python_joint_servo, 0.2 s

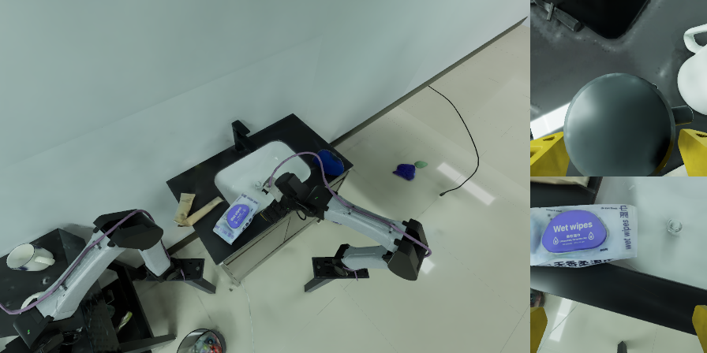R joints 53 71 57 -39 1 0, 200 -59 180, 38 47 -80, 79 -61 1, 94. L joints 144 76 63 -45 26 36, -223 569 191, -12 63 -76, 98 19 0, 71. Camera -166 -16 943, 53 -1 -85, -1 -100 1
right.servo_j([0.917, 1.238, 0.995, -0.682, 0.010, 0.006])
right.gripper.move(0.094)
left.servo_j([2.514, 1.335, 1.107, -0.793, 0.457, 0.620])
left.gripper.move(0.071)

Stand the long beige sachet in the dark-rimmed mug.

left.servo_j([2.588, 1.285, 1.289, -1.049, 0.517, 0.703])
